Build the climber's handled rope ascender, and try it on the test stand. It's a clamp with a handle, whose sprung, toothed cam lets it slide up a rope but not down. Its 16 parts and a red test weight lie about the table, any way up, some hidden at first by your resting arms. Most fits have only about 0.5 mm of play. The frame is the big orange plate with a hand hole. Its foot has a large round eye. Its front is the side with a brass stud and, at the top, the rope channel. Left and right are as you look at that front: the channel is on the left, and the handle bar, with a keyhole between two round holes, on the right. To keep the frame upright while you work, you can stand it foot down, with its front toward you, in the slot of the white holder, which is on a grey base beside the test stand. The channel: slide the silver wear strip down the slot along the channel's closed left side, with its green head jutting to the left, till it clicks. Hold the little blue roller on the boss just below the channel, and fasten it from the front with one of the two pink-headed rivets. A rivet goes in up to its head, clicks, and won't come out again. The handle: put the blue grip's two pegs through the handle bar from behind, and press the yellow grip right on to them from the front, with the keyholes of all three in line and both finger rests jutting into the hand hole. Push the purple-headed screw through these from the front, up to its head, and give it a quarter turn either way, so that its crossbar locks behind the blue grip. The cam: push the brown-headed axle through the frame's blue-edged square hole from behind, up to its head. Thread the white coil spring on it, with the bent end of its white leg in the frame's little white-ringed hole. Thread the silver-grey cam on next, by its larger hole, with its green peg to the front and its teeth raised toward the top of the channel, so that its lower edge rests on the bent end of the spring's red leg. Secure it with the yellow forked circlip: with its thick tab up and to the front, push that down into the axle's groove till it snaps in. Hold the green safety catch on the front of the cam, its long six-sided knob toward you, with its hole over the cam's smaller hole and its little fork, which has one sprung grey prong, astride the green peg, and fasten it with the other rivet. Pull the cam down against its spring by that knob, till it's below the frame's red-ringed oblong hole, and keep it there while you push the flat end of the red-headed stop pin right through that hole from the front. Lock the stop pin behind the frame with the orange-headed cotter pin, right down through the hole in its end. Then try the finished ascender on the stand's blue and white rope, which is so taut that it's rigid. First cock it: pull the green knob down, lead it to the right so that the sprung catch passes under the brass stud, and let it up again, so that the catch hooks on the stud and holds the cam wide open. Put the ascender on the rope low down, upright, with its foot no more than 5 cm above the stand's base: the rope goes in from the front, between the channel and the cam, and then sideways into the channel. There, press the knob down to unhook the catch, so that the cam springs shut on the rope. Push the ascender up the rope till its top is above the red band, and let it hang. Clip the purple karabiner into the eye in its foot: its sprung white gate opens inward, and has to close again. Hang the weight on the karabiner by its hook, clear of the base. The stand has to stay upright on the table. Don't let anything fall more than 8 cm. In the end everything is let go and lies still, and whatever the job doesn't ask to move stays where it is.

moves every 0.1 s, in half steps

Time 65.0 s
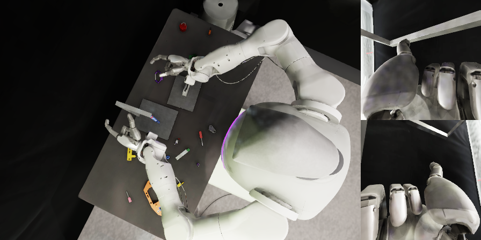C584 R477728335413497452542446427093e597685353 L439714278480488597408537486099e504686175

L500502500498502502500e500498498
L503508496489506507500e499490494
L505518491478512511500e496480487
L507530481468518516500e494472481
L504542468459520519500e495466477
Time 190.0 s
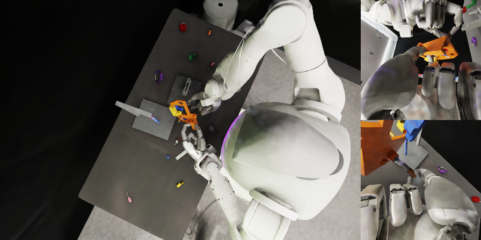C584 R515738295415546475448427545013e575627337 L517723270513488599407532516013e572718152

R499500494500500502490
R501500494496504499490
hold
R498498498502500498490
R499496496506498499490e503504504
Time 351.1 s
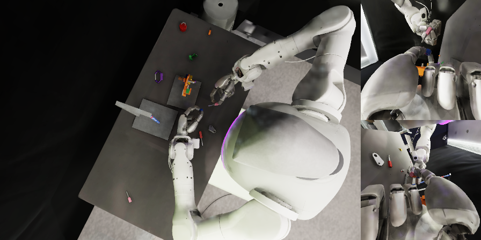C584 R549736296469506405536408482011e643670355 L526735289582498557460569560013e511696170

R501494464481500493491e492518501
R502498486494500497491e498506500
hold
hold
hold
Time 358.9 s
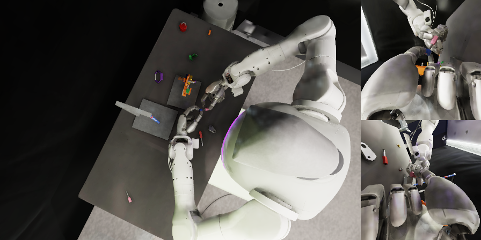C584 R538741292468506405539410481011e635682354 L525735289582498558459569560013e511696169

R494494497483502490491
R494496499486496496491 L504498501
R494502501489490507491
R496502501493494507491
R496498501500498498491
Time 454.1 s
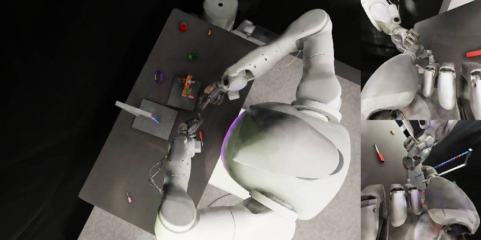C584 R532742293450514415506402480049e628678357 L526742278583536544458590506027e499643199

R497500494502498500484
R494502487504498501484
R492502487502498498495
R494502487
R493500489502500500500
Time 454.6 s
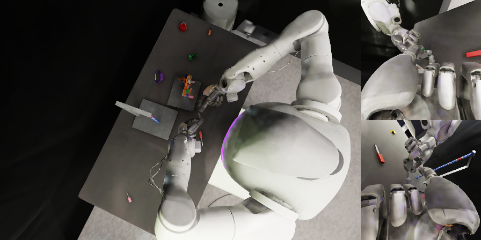C584 R530743290451516414506403478034e626679357 L526742278583536544458590506027e499643199

R495500491
R495500491
R495502491502500498500
R497502494
R497500494
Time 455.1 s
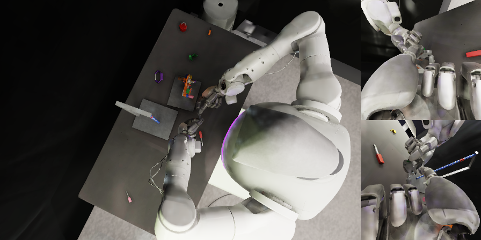C584 R529743288451517415505403477034e624680357 L526742278583536544458590506027e499643199

R497500494
R497500494
R497500494
R499500496
R499502496
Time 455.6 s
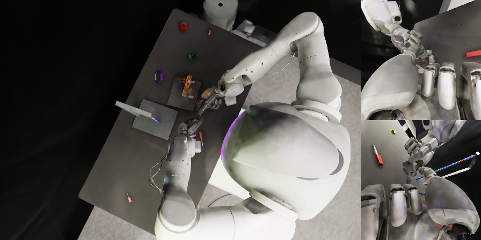C584 R528743287451517415505403477034e623681357 L526742278583536544458590506027e499643199

R497502494
R497502494
R497502494
R497500494
R497500496
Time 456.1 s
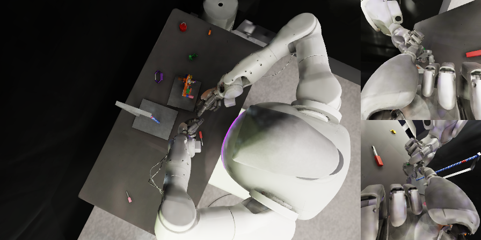C584 R528744285451518415505403477034e622682357 L526742278583536544458590506027e499643199

hold
hold
hold
hold
R500500500500498500466
R500500500500498500466
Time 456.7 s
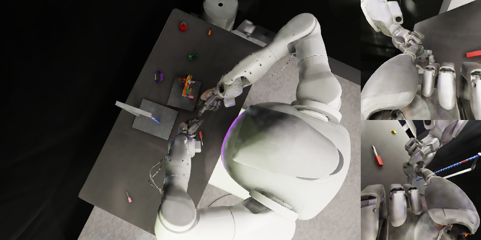C584 R527744285451518414505403477018e621682357 L526742278583536544458591506027e499643199

R500500498500500500484
R500498498500500500484
R500498498500500500484
hold
hold
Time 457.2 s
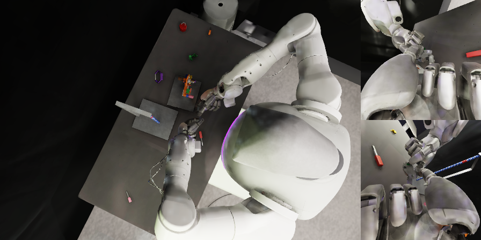C584 R527744285451518415505403477018e621682357 L526742278583536543458590506026e499643199

hold
hold
L500500500500500500519
L500500500500500500519
L500500500500500500516
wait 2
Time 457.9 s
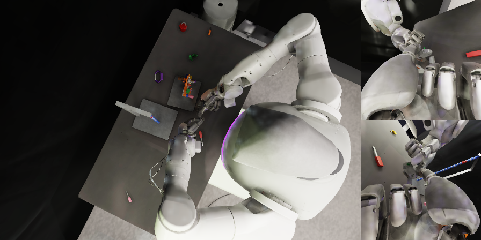C584 R528744285451518414505403477018e621682357 L526742278583536544458590506040e499643199

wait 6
L491496495
L483492492
L483492492
L487494492
L487494492
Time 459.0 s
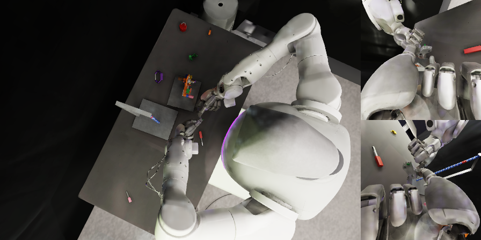C584 R528744285451518414505403477018e621682357 L523741276583536544458591506040e499642197

L487494494
L489494494
L491496495
L491496495
L491496495
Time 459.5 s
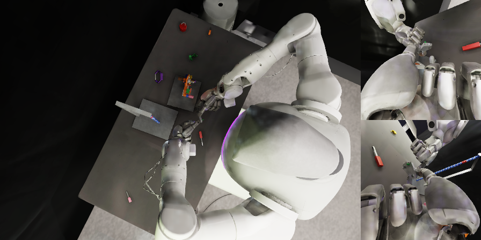C584 R528744285451518414505403477018e621682357 L520739275583536544458591506040e499641195

L492498497
L494498497
L495496495
L494496497
L494498497
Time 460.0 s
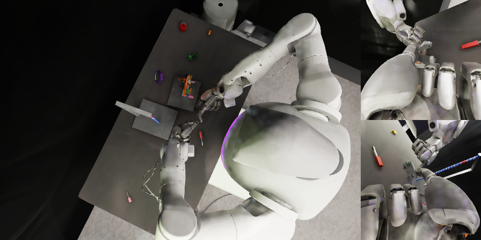C584 R528744285451518414505403477018e621682357 L518739274583536544458591506040e500640194

L494498497
L492496497
L492496497
L495498495
L495498495
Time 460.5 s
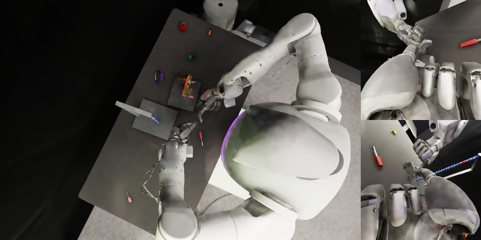C584 R528744285451518414505403477018e621682357 L517738273583536544458591506040e500640193

L494496497
L494496497
L496498497
hold
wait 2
L499496508500496500500e500500500
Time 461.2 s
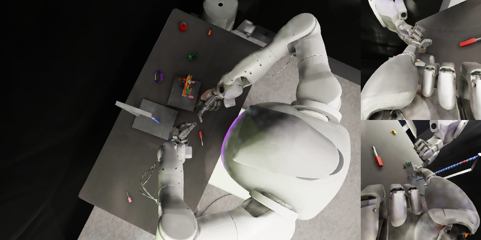C584 R528744285451518414505403477018e621682357 L516737273582536544458591505040e500639193

L494484531504486501500e500500500
L486470557508472499500e500500498
L481456570508462497500e501500494
L478448572507454495500e501500492
L479442568503448490500e501500492
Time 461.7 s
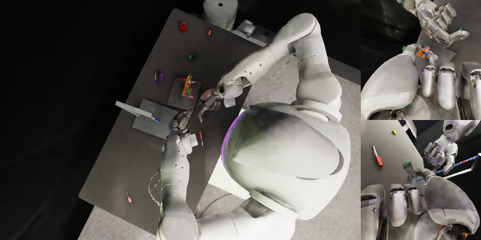C584 R528744285451518414505403477018e621682357 L512728287567531568459591498040e500639192

L482444556498448486500e501500492
L491448541492452483500e501500492
L499456524488458482500e501498492
L507466511486464482500e501498492
L512472502486472482500e501500494
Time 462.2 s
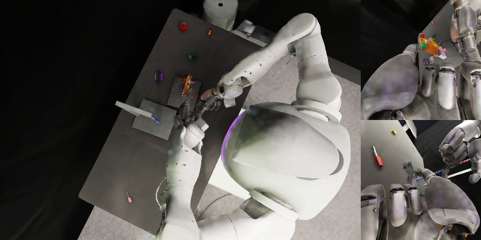C584 R528744285451518414505403477018e621682357 L510715296535530589481595475040e500639190

L512480498488480486500e501500494
L508490497493488491500e500500498
L504498499497496496500e500500500
hold
hold
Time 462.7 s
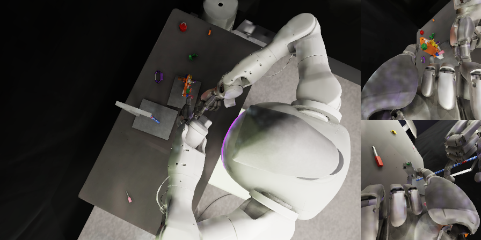C584 R528744285451518414505403477018e621682357 L512713296530533589489594469040e500639189

hold
hold
L502500502500500500519
L503502506500500500519
L503502508500500500508
L503502506
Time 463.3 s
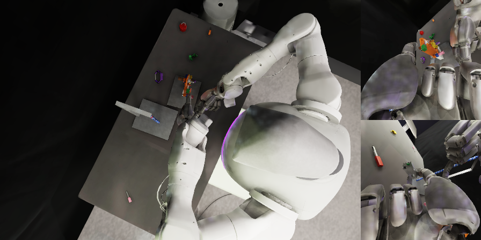C584 R528744285451518414505403477018e621682357 L512713297530533589489594469058e500639190

L501502506
L501502506e504486515
L503502506e504484517
L503500508
L501502506
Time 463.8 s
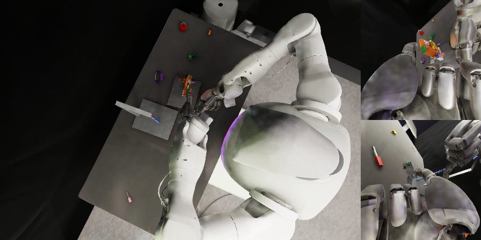C584 R528744285451518414505403477018e621682357 L513714299530533589489594469058e500637193

L501502506
L503502506
L503502506
L501502506e504488513
Le505488509
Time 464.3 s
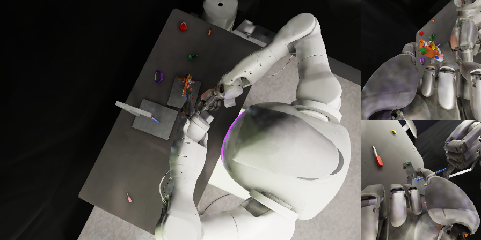C584 R528744285451518414505403477018e621682357 L514714300530533589489594469058e501637195

hold
hold
hold
R502500502496502499490e504500501
R507498507486504496490e514500500
R514494514473510494490e527498497
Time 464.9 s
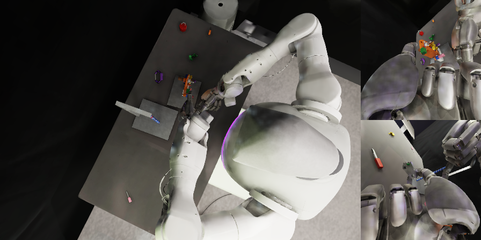C584 R528743286449512415503401485018e624682356 L514714300530533589489594469058e501637196

R517488522462518495490e537496497
R517482537454524494490e543492496
R515478554452530496490e545486496
R511474572454536500490e545482496
R509474584455540502490e541480495
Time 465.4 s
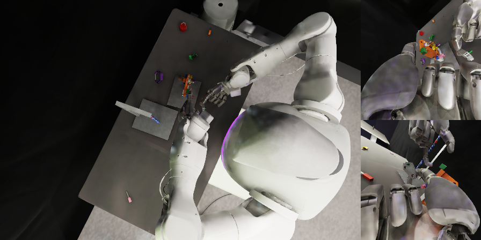C584 R531736299428479434503404527018e634679355 L514714300530533589489594469058e501637196

R510476590461540503490e537478495
R511480586471536504490e529478496
R511486570479528503490e518482498
R506492543488516502490e510490499
R502498514496506501490e504498499
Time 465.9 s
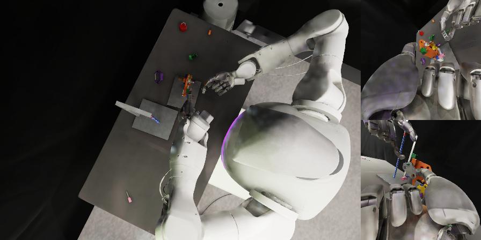C584 R533732316415465460515412545018e640675355 L514714300530533589489594469058e501637196

hold
hold
hold
hold
R494500503
R485500504
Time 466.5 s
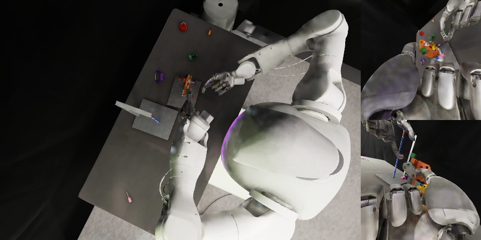C584 R532732317415465460515412545018e640675355 L514714300530533589489594469058e501637196

R483498504
R485498504
R487500504
R490500503
R490500503
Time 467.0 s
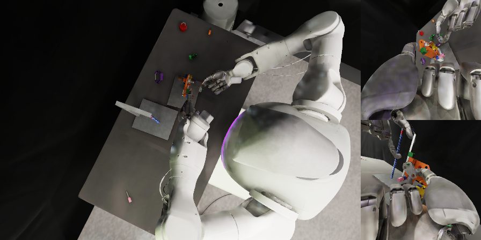C584 R529732318415465460515412545018e639677355 L514714300530533589489594469058e501637196

R490500503
R492500503
R494500501
R492500501
R492500501
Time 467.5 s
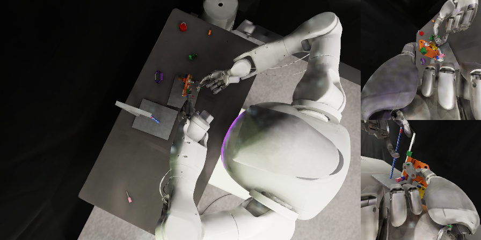C584 R527732319415465460515412545018e638678355 L514714300530533589489594469058e501637196

R494500501
R494500503
R492500503
R492500501
R494500501
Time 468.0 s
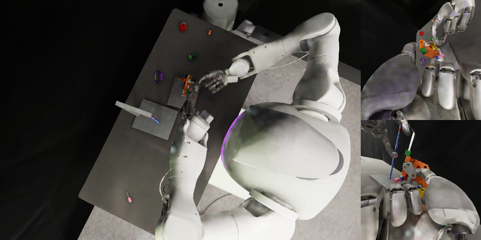C584 R525732319415465460515412545018e637679355 L514714300530533589489594469058e501637196

R494500501
R494500501
R496500501
hold
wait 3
R496498501
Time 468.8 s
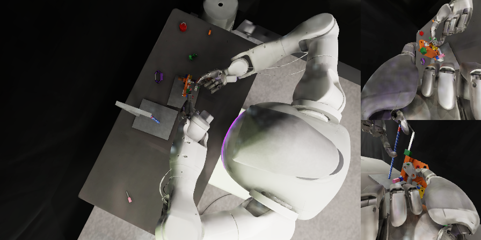C584 R523731320415465460515412545018e636680355 L514714300530533589489594469058e501637196

R494498503500502500490
R496498503
hold
R496500503500502502490
R496500503502504502490
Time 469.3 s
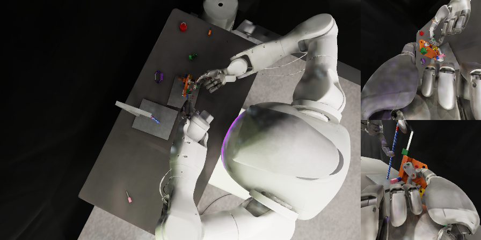C584 R522731321415464462517412544018e636680355 L514714300530533589489594469058e501637196

R496498503
R498498502
R498500500
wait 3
R500500502
R497498504498500498490
R496498501498504502490
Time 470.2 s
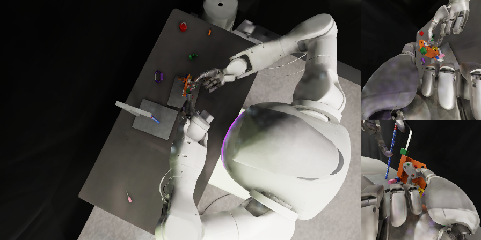C584 R521731321414465463517412544018e635681355 L514714300530533589489594469058e501637196

R496500501501508506490
R496500499502502502490
R496500499498498498490
hold
hold
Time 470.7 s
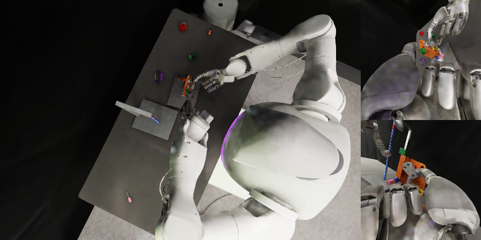C584 R520731321414464465519412544018e635682355 L514714300530533589489594469058e501637196

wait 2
R498500502500498498490
R496500501500496498490
R496500501502500502490
R496500501501506504490
R496500501
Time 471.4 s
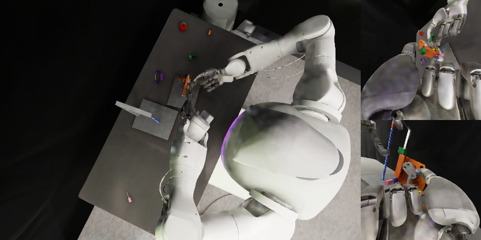C584 R519731322414463465520412543018e634682354 L514714300530533589489594469058e501637196

R496500499498498498490
hold
hold
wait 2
R500500502
R498500502500500502490
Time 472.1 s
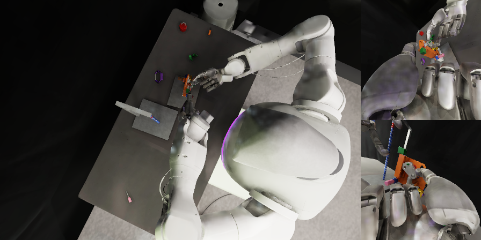C584 R519731322414464465519412544018e634682355 L514714300530533589489594469058e501637196

R496500501501502504490
R496500499501504506490
R496500499500502500490
R496500499499500494490
R496500501500500498490
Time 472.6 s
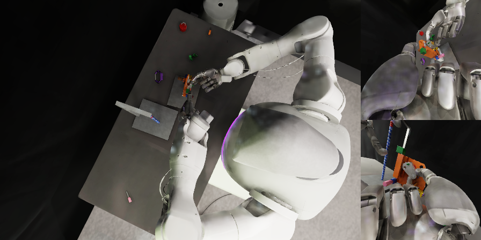C584 R517731322413464466519412544018e633683354 L514714300530533589489594469058e501637196

R496500501501498504490
hold
hold
hold
hold
R500500500500498498490
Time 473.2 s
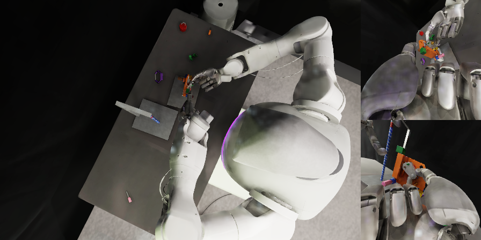C584 R517731322414463465520412544018e633684354 L514714300530533589489594469058e501637196

R498500502
R496500503
R496500501500504502490
R496500501
hold
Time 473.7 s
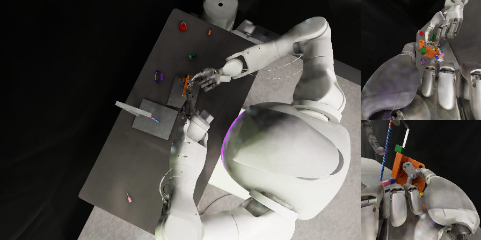C584 R516731323414462466521412543018e633684354 L514714300530533589489594469058e501637196

hold
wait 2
R500500500500500498514
R500500500500500498513
R502500500500500500510
hold
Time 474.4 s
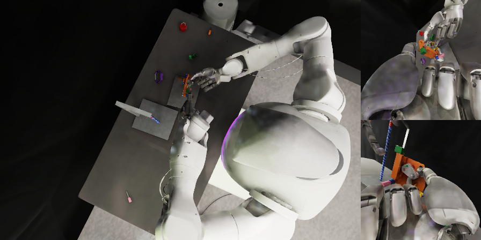C584 R516731323414463465521412543026e633684354 L514714300530533589489594469058e501637196

hold
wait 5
R502500498
R504500499
R508500497
R513500496
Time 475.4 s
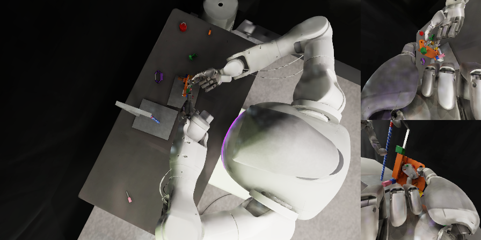C584 R518731322414463466521412543026e633683354 L514714300530533589489594469058e501637196

R515500496
R515500496
R512500498
R510500497
R510500497
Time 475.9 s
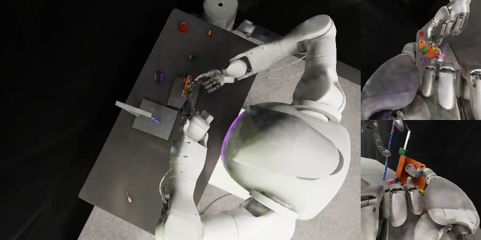C584 R521731321414463466521412543026e635682354 L514714300530533589489594469058e501637196

R510500497
R508500497
R506500497
R506500497
R508500497
